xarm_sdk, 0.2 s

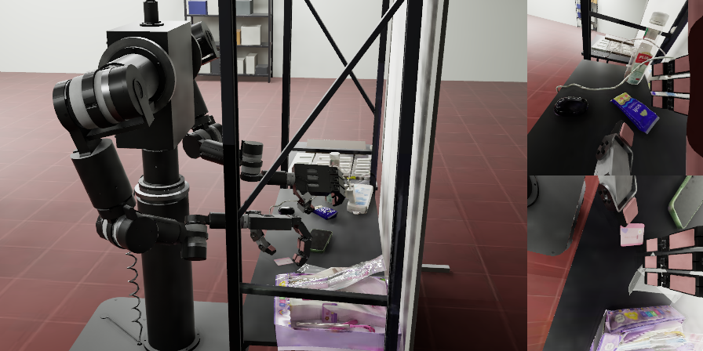R 398 -63 27, 34 71 -62, 82 -54 -17, 63, tips -26 91 161, -19 155 181, -25 178 157, -22 198 130. L 507 290 65, 46 -14 -88, -53 -84 -14, 81, tips -29 -96 159, -5 -182 188, -12 -203 162, -12 -221 133. Camera 518 -1775 925, -10 93 -34, 99 10 0
right.set_servo_cartesian([398.2, -63.2, 26.7, -164.7, -50.1, 44.9])
right.set_gripper_position(460)
right.move_thumb(-26.3, 91.3, 160.6)
right.move_index(-19.3, 155.4, 181.1)
right.move_middle(-24.8, 178.5, 157.3)
right.move_ring(-22.2, 197.9, 129.8)
left.set_servo_cartesian([507.3, 290.0, 64.7, -170.7, -27.1, -36.4])
left.set_gripper_position(566)
left.move_thumb(-28.7, -95.7, 159.1)
left.move_index(-5.1, -181.9, 188.5)
left.move_middle(-12.1, -203.4, 162.5)
left.move_ring(-11.9, -221.3, 132.7)

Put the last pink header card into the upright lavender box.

right.set_servo_cartesian([398.3, -63.2, 23.9, -164.7, -50.2, 44.8])
right.set_gripper_position(456)
right.move_thumb(-26.3, 91.3, 160.5)
right.move_index(-17.9, 154.5, 180.2)
right.move_middle(-25.0, 178.2, 157.2)
right.move_ring(-21.6, 198.6, 130.4)
left.set_servo_cartesian([507.3, 289.9, 64.9, -170.7, -27.1, -36.4])
left.set_gripper_position(560)
left.move_thumb(-29.0, -95.7, 158.8)
left.move_middle(-11.3, -204.1, 162.9)
left.move_ring(-12.3, -220.9, 132.5)
